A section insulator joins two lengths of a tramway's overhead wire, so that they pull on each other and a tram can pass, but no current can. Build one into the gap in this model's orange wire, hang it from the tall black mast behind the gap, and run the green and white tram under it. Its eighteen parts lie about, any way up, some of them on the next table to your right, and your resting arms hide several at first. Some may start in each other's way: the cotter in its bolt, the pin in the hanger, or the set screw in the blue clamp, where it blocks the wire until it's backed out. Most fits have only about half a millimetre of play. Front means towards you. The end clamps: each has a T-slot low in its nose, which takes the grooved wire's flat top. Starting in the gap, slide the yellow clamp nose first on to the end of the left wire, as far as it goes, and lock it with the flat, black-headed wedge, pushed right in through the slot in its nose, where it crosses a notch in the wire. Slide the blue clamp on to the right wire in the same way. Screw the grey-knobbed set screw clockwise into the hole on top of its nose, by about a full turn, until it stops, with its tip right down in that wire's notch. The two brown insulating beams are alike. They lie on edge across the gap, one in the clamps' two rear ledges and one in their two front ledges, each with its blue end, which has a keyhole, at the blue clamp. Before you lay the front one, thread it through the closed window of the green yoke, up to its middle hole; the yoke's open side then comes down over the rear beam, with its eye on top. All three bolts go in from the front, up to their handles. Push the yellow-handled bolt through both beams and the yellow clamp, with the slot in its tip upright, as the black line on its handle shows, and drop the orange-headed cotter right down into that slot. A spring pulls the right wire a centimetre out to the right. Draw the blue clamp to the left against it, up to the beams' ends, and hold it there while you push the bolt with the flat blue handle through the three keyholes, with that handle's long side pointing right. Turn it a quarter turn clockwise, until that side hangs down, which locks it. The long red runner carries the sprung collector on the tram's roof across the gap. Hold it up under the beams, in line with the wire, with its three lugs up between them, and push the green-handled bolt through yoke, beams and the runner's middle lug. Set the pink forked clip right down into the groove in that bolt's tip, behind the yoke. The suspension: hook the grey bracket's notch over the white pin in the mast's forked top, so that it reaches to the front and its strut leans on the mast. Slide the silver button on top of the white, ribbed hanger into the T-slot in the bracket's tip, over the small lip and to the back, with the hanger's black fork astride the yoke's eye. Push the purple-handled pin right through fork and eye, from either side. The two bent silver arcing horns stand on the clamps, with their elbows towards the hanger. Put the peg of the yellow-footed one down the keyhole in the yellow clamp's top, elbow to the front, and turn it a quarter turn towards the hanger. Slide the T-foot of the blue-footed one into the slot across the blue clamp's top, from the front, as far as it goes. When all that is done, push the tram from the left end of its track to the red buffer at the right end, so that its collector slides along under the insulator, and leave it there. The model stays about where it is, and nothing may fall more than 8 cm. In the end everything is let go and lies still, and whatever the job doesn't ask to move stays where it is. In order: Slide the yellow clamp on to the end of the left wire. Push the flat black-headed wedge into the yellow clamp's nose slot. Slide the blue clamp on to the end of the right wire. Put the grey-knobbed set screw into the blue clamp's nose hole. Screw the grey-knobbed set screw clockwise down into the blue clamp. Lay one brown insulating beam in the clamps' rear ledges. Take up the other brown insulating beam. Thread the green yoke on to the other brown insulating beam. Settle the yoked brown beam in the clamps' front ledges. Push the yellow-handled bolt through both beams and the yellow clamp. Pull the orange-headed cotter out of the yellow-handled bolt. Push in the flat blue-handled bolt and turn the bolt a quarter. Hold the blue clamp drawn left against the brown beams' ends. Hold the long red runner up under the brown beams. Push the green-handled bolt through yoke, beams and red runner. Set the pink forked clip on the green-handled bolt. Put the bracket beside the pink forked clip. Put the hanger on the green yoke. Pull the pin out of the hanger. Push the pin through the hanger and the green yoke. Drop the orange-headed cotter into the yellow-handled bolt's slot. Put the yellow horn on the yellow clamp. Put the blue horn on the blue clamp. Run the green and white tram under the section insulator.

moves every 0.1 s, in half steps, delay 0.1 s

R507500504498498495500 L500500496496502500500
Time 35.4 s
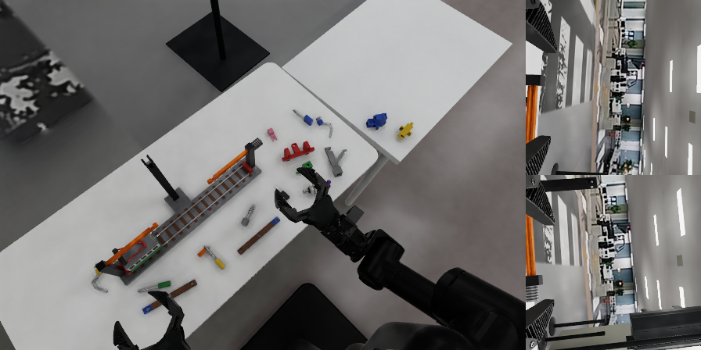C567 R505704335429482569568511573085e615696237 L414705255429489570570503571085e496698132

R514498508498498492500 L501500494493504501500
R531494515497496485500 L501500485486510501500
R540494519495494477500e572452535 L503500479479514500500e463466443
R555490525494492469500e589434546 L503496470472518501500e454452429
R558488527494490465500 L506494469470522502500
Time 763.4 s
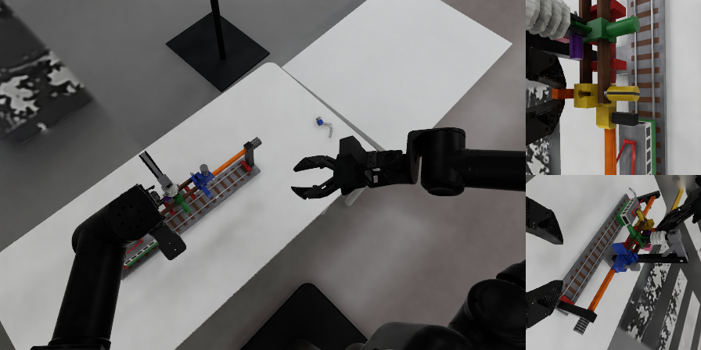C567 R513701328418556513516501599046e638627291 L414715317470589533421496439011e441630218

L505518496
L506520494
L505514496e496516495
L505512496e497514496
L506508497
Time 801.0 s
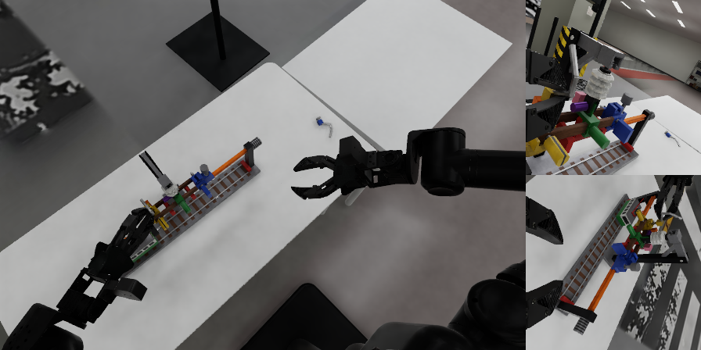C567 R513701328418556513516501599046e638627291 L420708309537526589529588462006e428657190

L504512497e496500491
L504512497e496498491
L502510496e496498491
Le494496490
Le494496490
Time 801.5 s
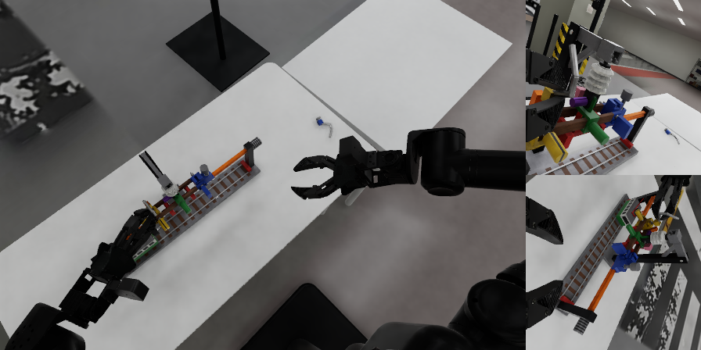C567 R513701328418556513516501599046e638627291 L421709309538527589529588461006e429657190

Le494496490
L499500497502498501494e496498491
L498500495505500503494e497500494
L498504495505502503494
L497510496505500503494
L496512498
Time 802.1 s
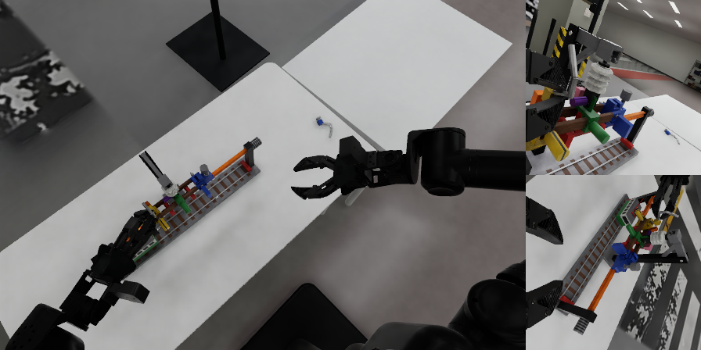C567 R513701328418556513516501599046e638627291 L421710308538525589527589464006e429658191

L498514499
L498512499
L498510499
L498506499
L498504499
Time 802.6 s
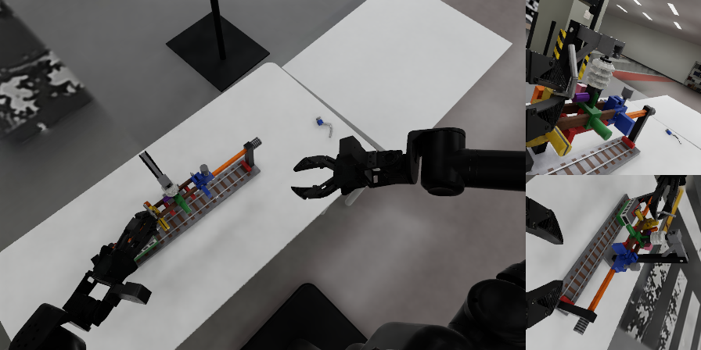C567 R513701328418556513516501599046e638627291 L421711308537524590527590465006e430659192

hold
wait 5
L498502499500498500494
L498502499500496500494
L500500500500492500494
L500498500500492500494
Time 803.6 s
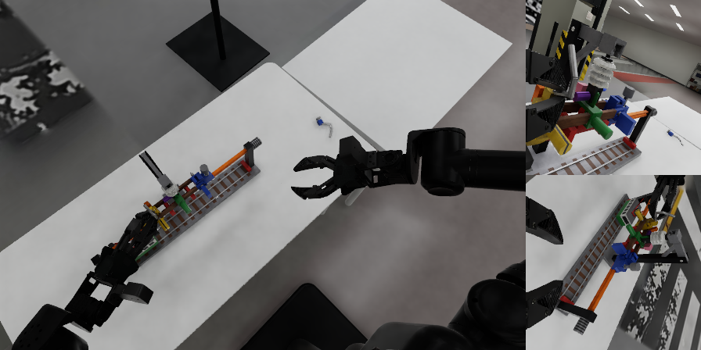C567 R513701328418556513516501599046e638627291 L421712308535524590528590466006e429659190

L502498501500490500494
L502498501500488500494
L502498501500486500494
L502498501500484500494
L504498502500480500494
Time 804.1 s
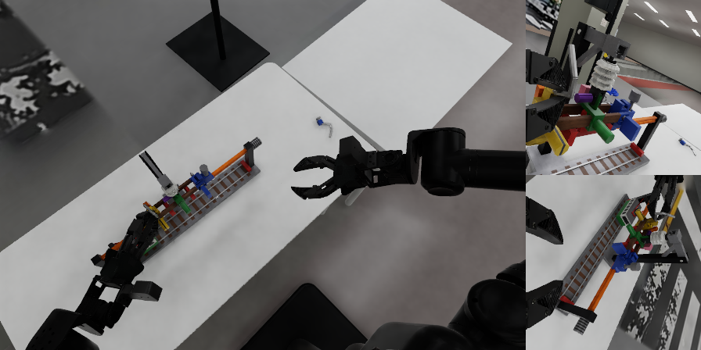C567 R513701328418556513516501599046e638627291 L421712309526524594531590468006e425656180

L504498502500478500494
L504498500500474500494
L504498500501472498494
L504498500501470498494
L504498500501468498494
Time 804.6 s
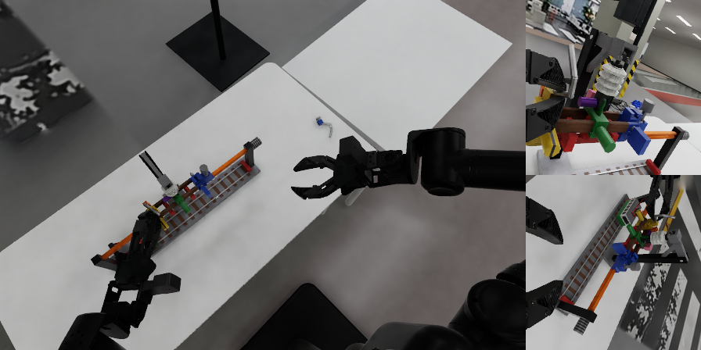C567 R513701328418556513516501599046e638627291 L421712310506524597537590476006e424655172

L506498501501464498494
L506498501501462498494
L506498501500464500494
L506498501500464500494
L505498503501462498494
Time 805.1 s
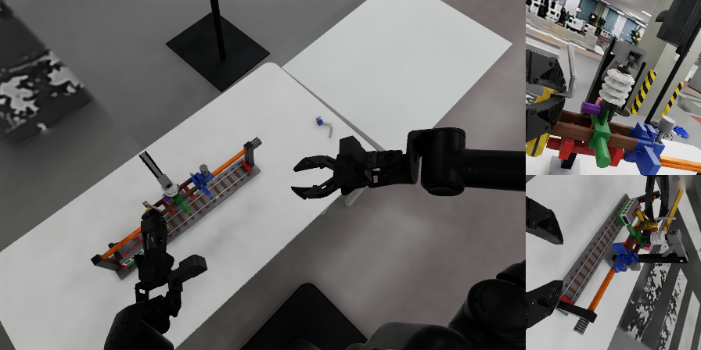C567 R513701328418556513516501599046e638627291 L421712311475522594542590490006e425658174

L505498503499464497494
L504498500499464497494
L504498500500464500494e541554550
L504498502500464500494e553558554
L502500501501462498494
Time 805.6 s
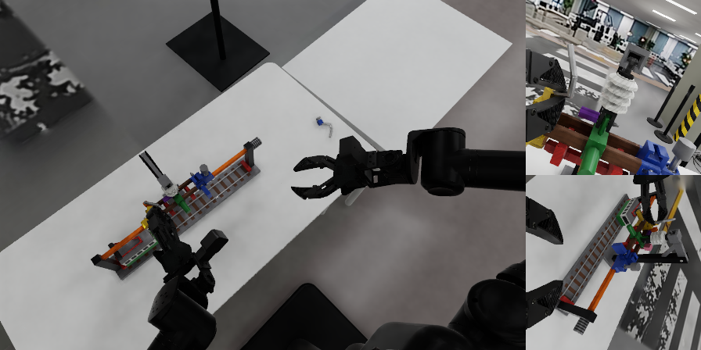C567 R513701328418556513516501599046e638627291 L421712312446522582543590504006e433668187

L502498501501462498494
L502500501499462497494
L499500502500464496494
L499500502502464496494
L499500502501462498494
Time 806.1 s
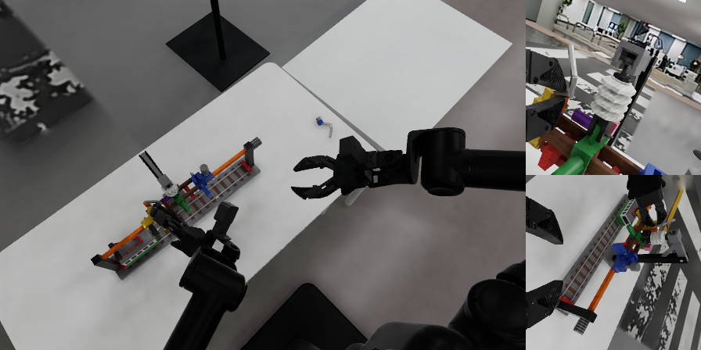C567 R513701328418556513516501599046e638627291 L421712313423522560540590519007e450679202

L497500501499462497494
L498500499499478497494e531486542
L497498501499494497494
hold
hold
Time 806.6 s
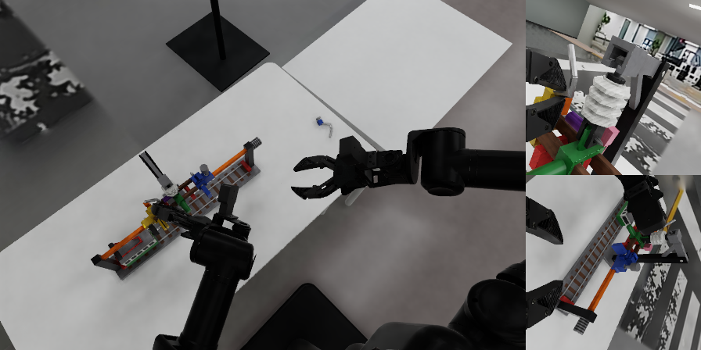C567 R513701328418556513516501599046e638627291 L421712313413522544536589527006e461678214

L498500499500496500494
L496502500500490500494
L495500502497488501494
L495500502496490503494
L495498502495496504494
L497500501495498504494
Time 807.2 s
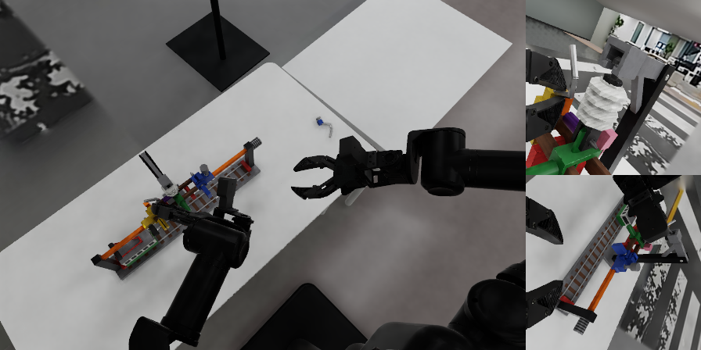C567 R513701328418556513516501599046e638627291 L421712313410523537535588531006e456666220

hold
hold
hold
L499500497498500499514
L499500497498500499511
L501502498500500500509
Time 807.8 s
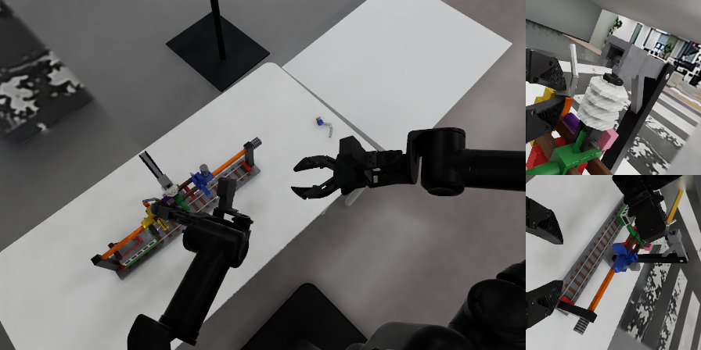C567 R513701328418556513516501599046e638627291 L420712313410522537534589529010e456664221

L504498502
L504498502
L503496504
L503496504
L510494499
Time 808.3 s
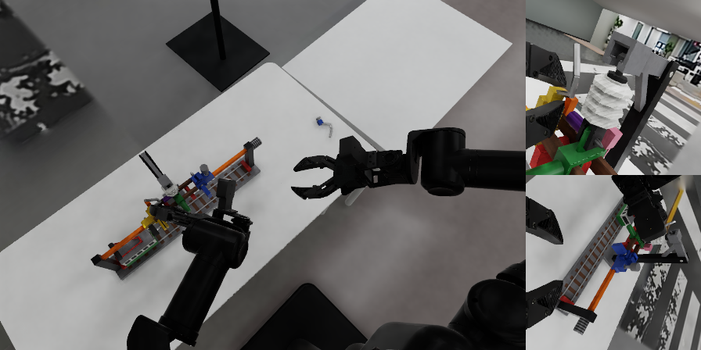C567 R513701328418556513516501599046e638627291 L420713313410523537535589529016e456665220

L516492495
L527506488
L525502491
L523502492
L517500494499502497500
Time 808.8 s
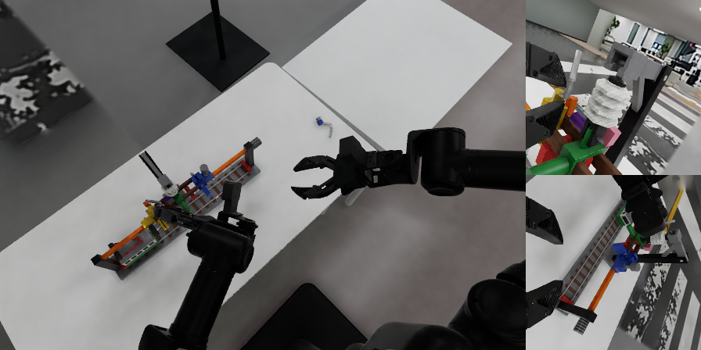C567 R513701328418556513516501599046e638627291 L424711311410522539534589529016e458673217

L512502495
L505500498
hold
hold
hold
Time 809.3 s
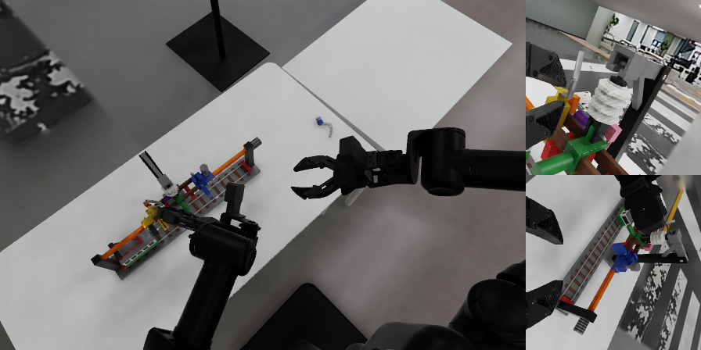C567 R513701328418556513516501599046e638627291 L425711311411523540536589529016e459675215

hold
L504502497500504500500
L505502496500510500500
L507502492500516500500
L510502490500522500500
L512500491500524500500
L512498491499526502500e462506452
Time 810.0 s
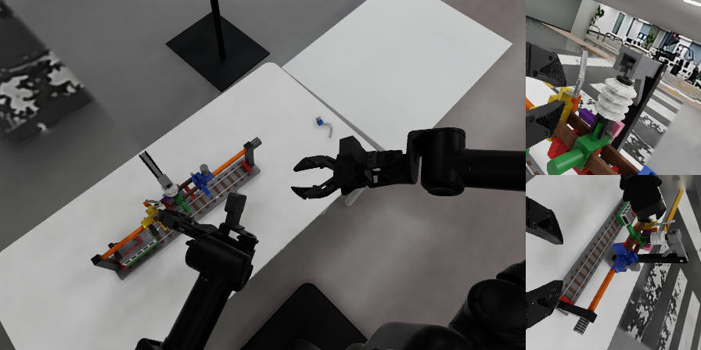C567 R513701328418556513516501599046e638627291 L426711309416523550539589524016e452676209

L508488498500526500500e461498456
L507492495499526497500
L502484501500526500500
L500478504501526503500
L501482503501522503500
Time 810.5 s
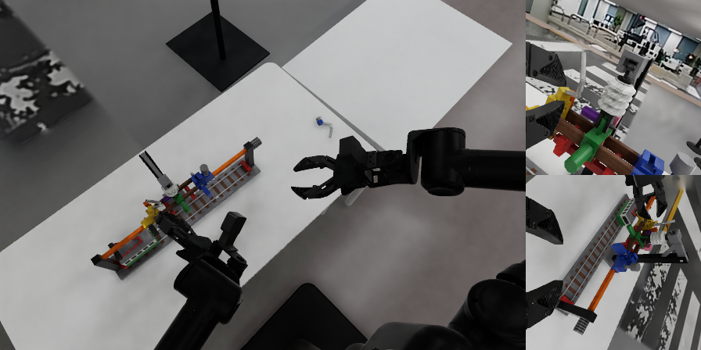C567 R513701328418556513516501599046e638627291 L427710308430524567544589514016e441673198

L502486501499516502500
L502492501500508500483
L501494503502504501483
L501500503500502500488
hold
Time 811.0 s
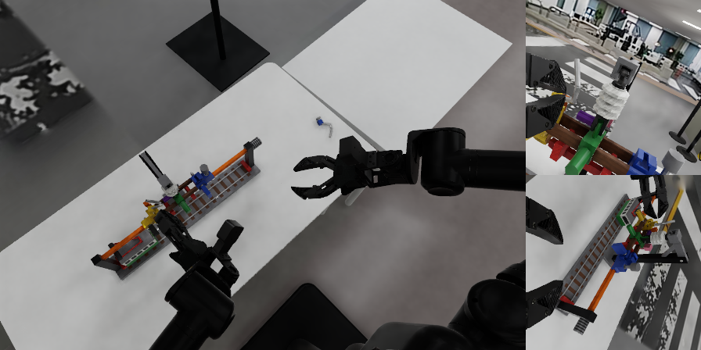C567 R513701328418556513516501599046e638627291 L427707308436523573544589511001e436668194

hold
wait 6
L497500510
L494502519500498500500
L496500520
L499500515
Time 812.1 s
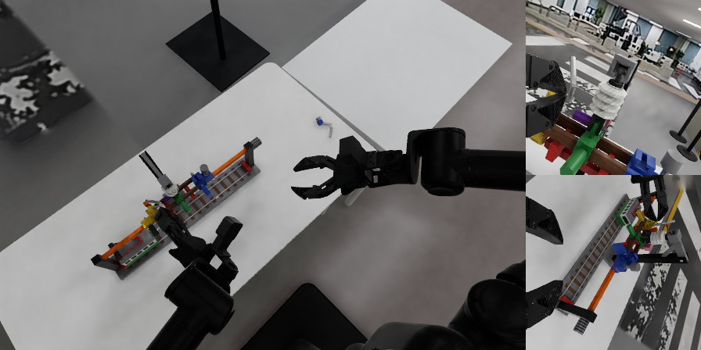C567 R513701328418556513516501599046e638627291 L427708310436524573545589510000e436667196

L497498514
L497498514
L498498512
L496498511
L497498510
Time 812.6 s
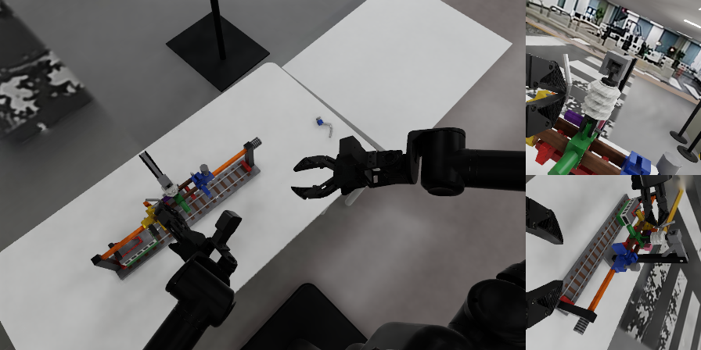C567 R513701328418556513516501599046e638627291 L426708313436524573545589510000e437667199

L497498510
L497498510
L497498510
L497498505
hold
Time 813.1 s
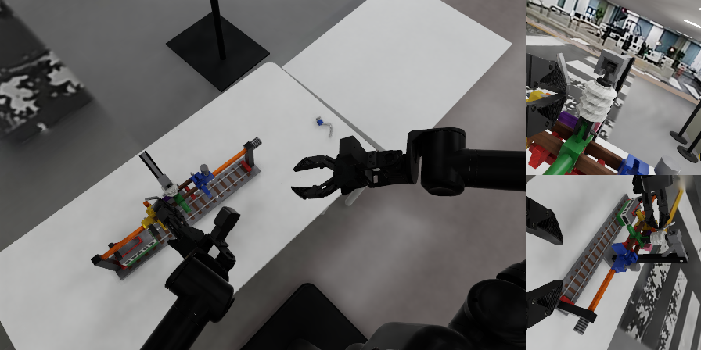C567 R513701328418556513516501599046e638627291 L425708315436524573545589511000e438667200

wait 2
L503498499
L505498496
L510496490
L514496483
L515496476
L513496477
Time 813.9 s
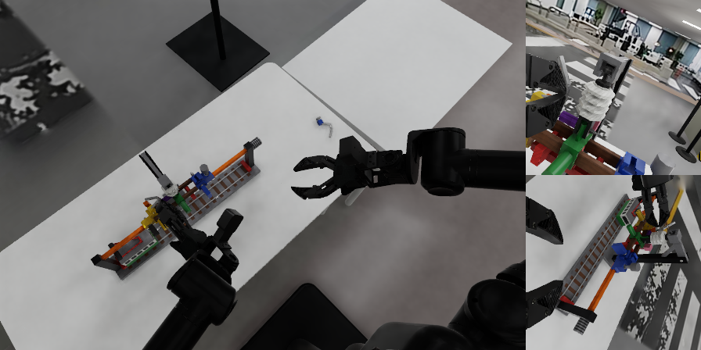C567 R513701328418556513516501599046e638627291 L427707313436523573544589511000e438667199

L511496481
L509498484
L507500488
L505500487
L506498485
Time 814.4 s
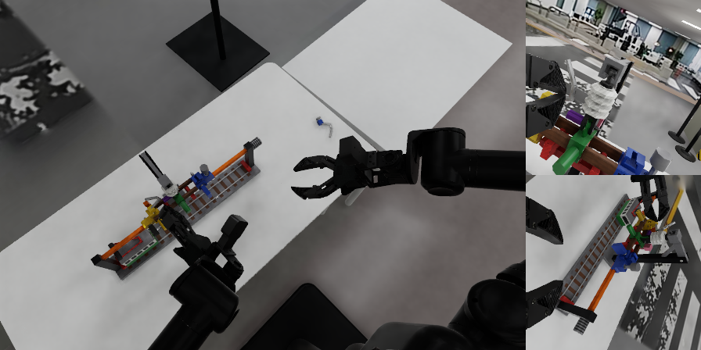C567 R513701328418556513516501599046e638627291 L430706310436523573544589511000e437668197

L507498483
L504500489
L501502494
L497502496
L497502496
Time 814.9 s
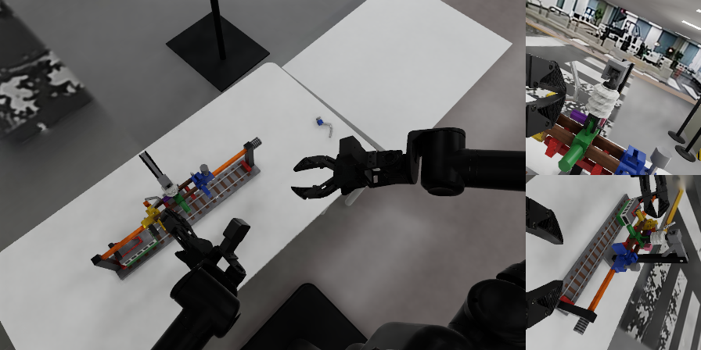C567 R513701328418556513516501599046e638627291 L431705308436523573545589511000e437669196

hold
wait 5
R507506508499504497478 L500500491500500496500
R513512518500508496478 L499500481500500491500
R524524539498516495482 L497496464502502483500
R531534551497522494492 L496496452504502477500
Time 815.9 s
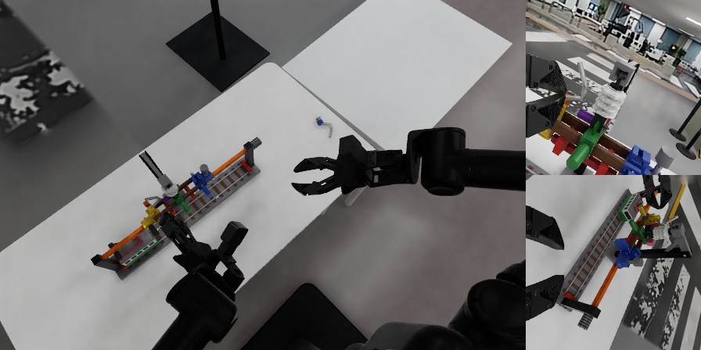C567 R515702331420558516520501598030e638627291 L431706305437527573549587510000e435669192

R524528536496516495500 L498494467502502483500
R523528533496516495500 L501494469503502481500
R530534546497522494500 L501494457504502477500
R536540554497524494500 L492494448505500475500
R537540552494524494500 L497492451505502475500
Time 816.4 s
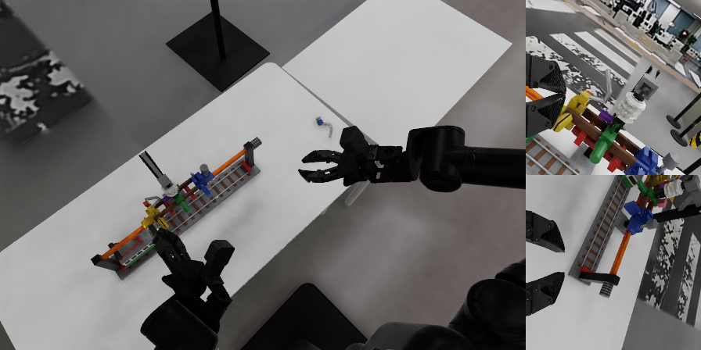C567 R522710343426562528538502593025e637628292 L429705293443536574564576512000e430666178

R536540554494524494500 L497494448505502475500
R535538553497524494500 L497492448505502475500
R536540554495524493500 L497492448505502475500
R536540554494524494500 L497492448505502475500
R536538554494524494500 L497494448505502475500
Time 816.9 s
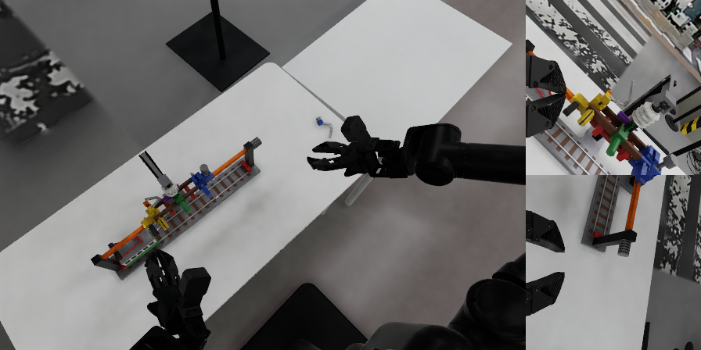C567 R530719356437567540557504582025e635630295 L428704280454546576580559513000e426660158

R536540554494524494500 L497494448505500475500
R536540554494524494500 L497492448505500475500
R537540552494524494500 L497492448505502475500
R536538554493524496500 L495492447505502475500
R535538556493526496500 L496494445503502474500
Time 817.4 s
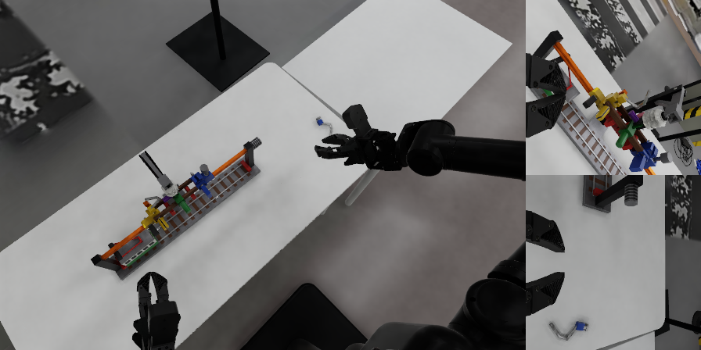C567 R539728370449571548573506568025e631633299 L427703267466552578591539514000e428649138

R536538554494524494500 L495494447504500477500
R535538553493524496500 L492494448504500477500
R538540555491524495500 L496496445503502474500
R539538553491524495500 L493496446502500476500
R538536555491524495500 L494496453503500479500
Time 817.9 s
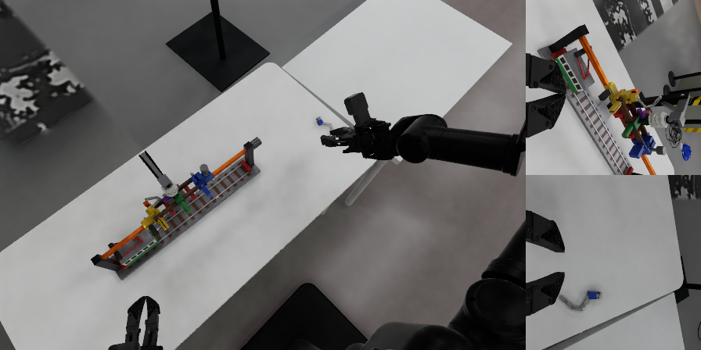C567 R548737383463576553586507550025e625638304 L426701253480556580598517513000e434635122

R537536557491524495500 L495500459502500480500
R534534555493524496500 L493500459502500483500
R532532554493522496500 L494500469502500488500
R529534548493518496500 L495504479500500491500
R524530540495516497500 L498502487499500493500
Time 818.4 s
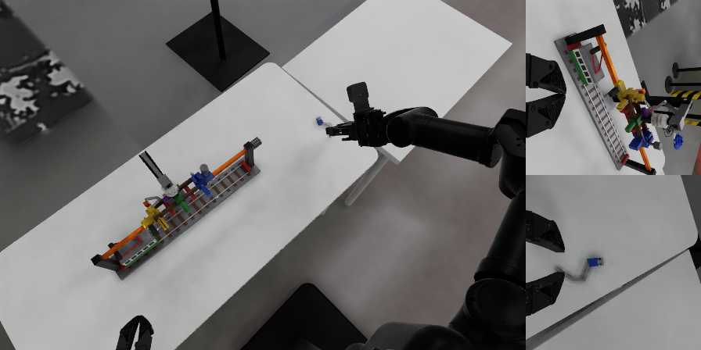C567 R556746396476582552595507532025e616643309 L425700244488557582599502513000e440625114

R516520529496512498500 L497500489
R512520520496508498500 L498500495
R510518519498506499500
R507518516498504499500
R508516511498504499500
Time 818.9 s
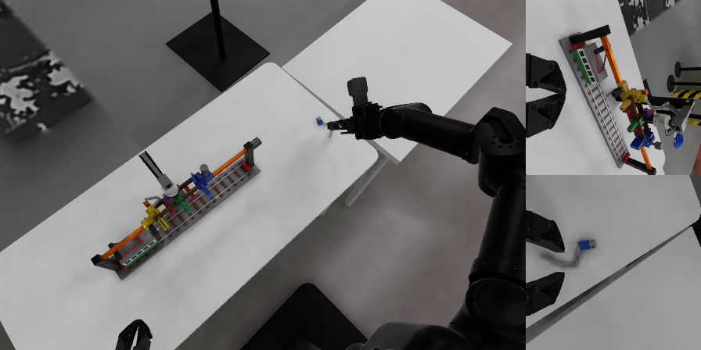C567 R559751402481583552597507523025e609647312 L425700242489557581599500513000e441623114

R507516508498504499500
R506514506
R504514505
R503514504498502499500
R501516503
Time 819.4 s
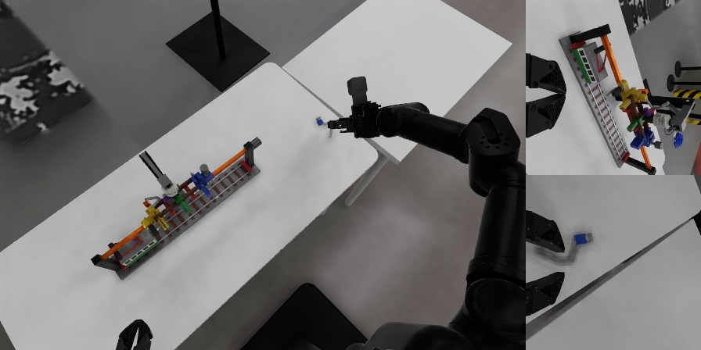C567 R560754405483584552598507521025e606649313 L425700242490557581599500513000e441623114

R502510501
R503506499
hold
hold
hold
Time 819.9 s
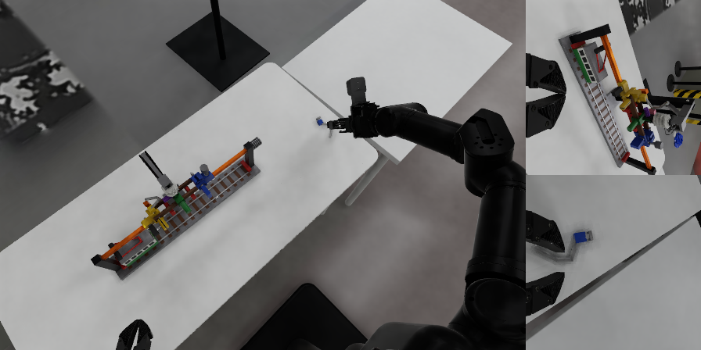C567 R560756405483584552598507520025e605650313 L425700242490557581599500513000e441623114

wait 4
R500506500498498504500
R497514501500496504500
R500524504502496505500
R496530507501496507500
R500530509
R503526511
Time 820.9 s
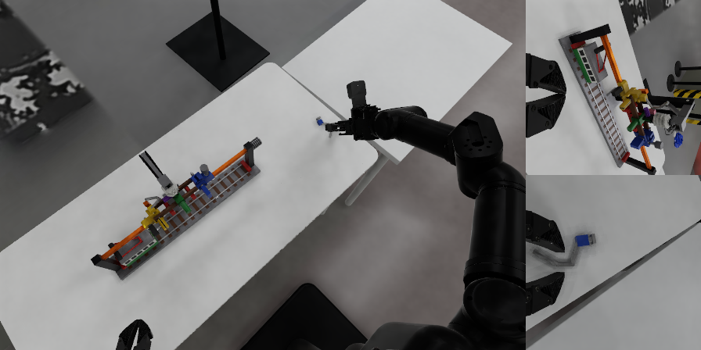C567 R558761405477583550596512524025e602653313 L425700242490557581599500513000e441623114

R500520509
R500516509
R501512507
R503508504
R504504502500500500475
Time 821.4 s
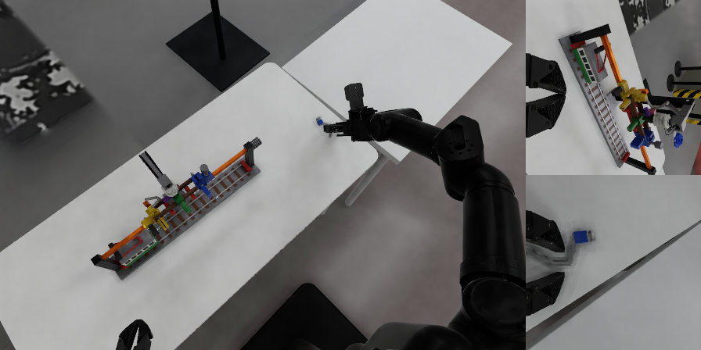C567 R558765407477583550596512524025e597656314 L425700242490557581599500513000e441623114

R501500503500498500475
R501500503500500500481
R498500499500500500494
R498500499500500500494
R500500500500500500494
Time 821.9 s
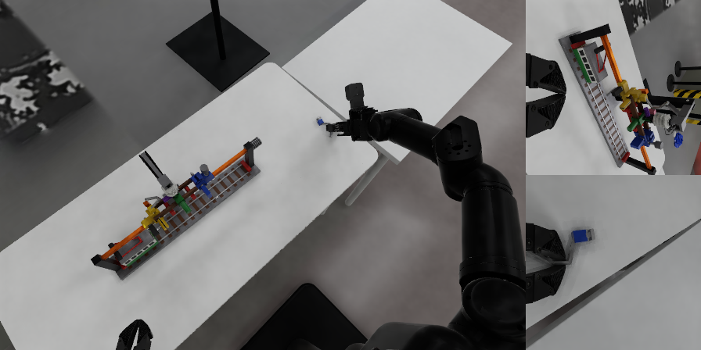C567 R558765408477583551596512524006e597657314 L425700242490557581599500513000e441623114

R503496499
R503494499
R500486500
R499482502
R500470504
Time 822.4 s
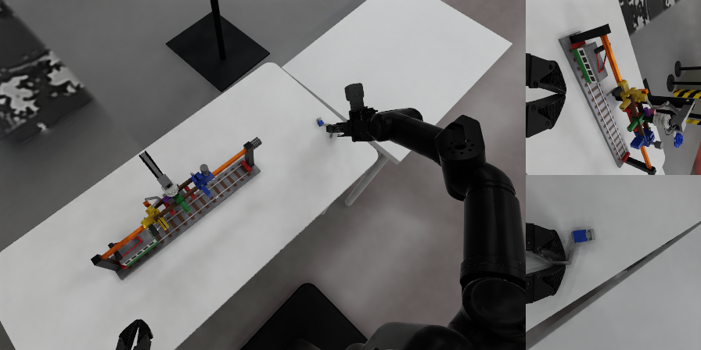C567 R558765407477584550596512524006e598655313 L425700242490557581599500513000e441623114

R501464503
R501456503
R498454499
R497460501
R497468501
